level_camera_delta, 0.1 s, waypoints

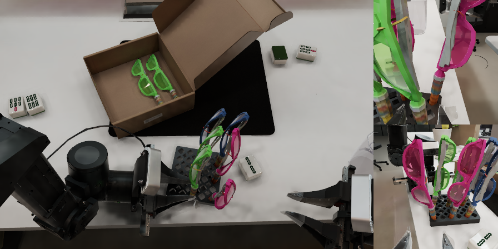R 171 498 148, -95 10 31, 31 -2 95, 28. L 3 565 197, 99 13 0, 0 0 -100, 27. Camera 603, 0 86 51, 100 0 0

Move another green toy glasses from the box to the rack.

R500500500500499500500 L486496500500500501501
